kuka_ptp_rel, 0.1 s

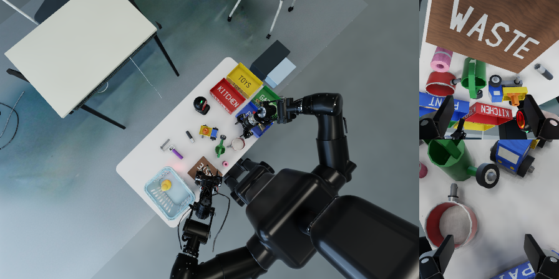R joints 94 -32 -46 85 92 -11 -24, 359 -173 109, 9 41 -91, 89 -45 -12, 86. L joints -98 50 31 -119 85 -22 6, 314 136 185, 28 -41 -87, 86 51 4, 83. Camera 385 66 1047, 7 -7 -100, -71 -71 0

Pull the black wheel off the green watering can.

R: PTP_REL {A1 -0.03, A2 1.99, A3 0.73, A4 -0.69, A5 -0.76, A6 0.59, A7 -0.24}
R: GRIP(86.7)
L: GRIP(83.7)
